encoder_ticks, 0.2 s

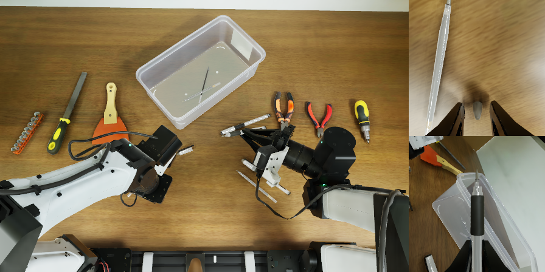R joints -1 86 11 58 -59 -67, 276 -104 140, 49 86 -15, 60 -21 77, 10. L joints -38 89 38 -39 -1 -15, 175 120 18, 1 0 -100, -39 -92 -1, 22. Camera 39 -1 747, 36 -1 -93, 1 -100 1
2041,3021,2169,2704,1375,1291,10,1615,3062,2480,1605,2036,1880,22

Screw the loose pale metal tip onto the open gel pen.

2041,3021,2169,2704,1375,1291,0,1615,3062,2480,1605,2036,1882,0
